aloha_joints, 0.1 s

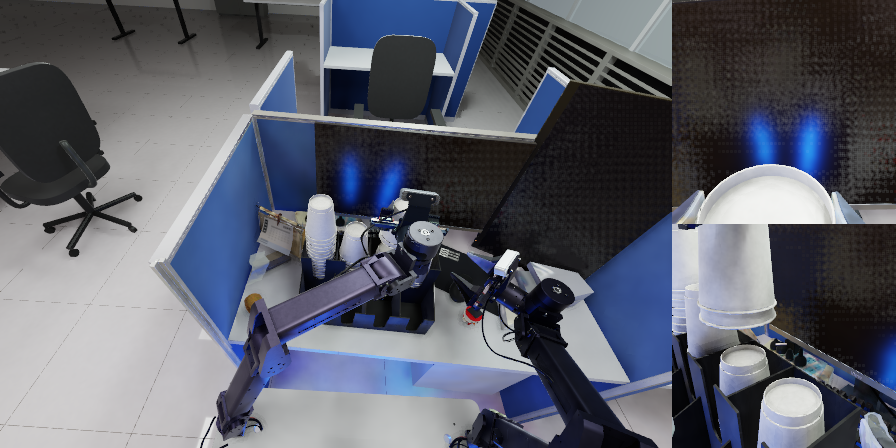R joints -18 69 38 30 -67 -2, 337 -247 290, 65 76 -1, 76 -65 -2, 88. L joints -59 118 119 -3 -56 2, 418 -83 406, 100 -3 -4, -4 -100 -6, 62. Camera -83 69 869, 68 3 -74, 7 -100 3
[-1.026, 2.060, 2.071, -0.059, -0.981, 0.039, 0.70, -0.312, 1.212, 0.657, 0.521, -1.172, -0.028, 1.00]

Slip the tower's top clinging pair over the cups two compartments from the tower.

[-1.016, 2.015, 1.844, 0.158, -0.986, 0.027, 0.64, -0.312, 1.212, 0.657, 0.521, -1.172, -0.028, 1.00]
